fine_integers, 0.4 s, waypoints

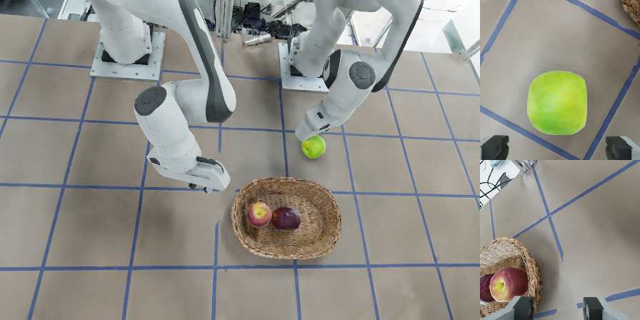R 599 -53 170, 33 33 -89, -32 -84 -43, 38. L 375 326 108, 1 0 -100, 48 -88 1, 76. Camera 809 -25 847, -40 11 -91, 0 99 12
59863,-5346,17047,-26591,5473,-3708,3841,37515,32564,10761,30397,7724,67,7589

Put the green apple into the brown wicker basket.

59870,-5339,17048,-26591,5472,-3704,4000,38274,32635,6867,30497,7466,-58,7800
